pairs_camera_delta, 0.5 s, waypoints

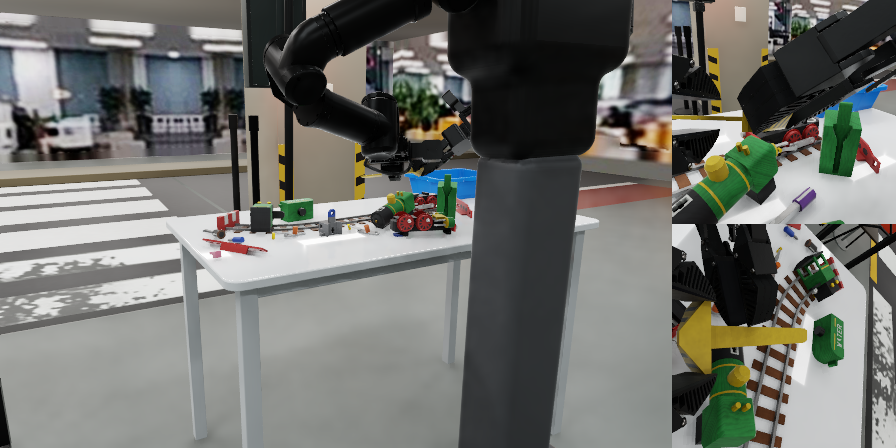R 223 -153 1373, -77 55 33, 46 11 88, 60. L 171 -149 1372, 22 11 97, 0 99 -12, 24. Camera 344, 0 -97 -23

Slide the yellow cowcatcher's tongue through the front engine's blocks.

R: rotation rx=-0.1 ry=+0.0 rz=+0.0 grip=-41 | L: position x=-6 y=-3 z=-32 rotation rx=+0.1 ry=+0.1 rz=-0.1 grip=+22
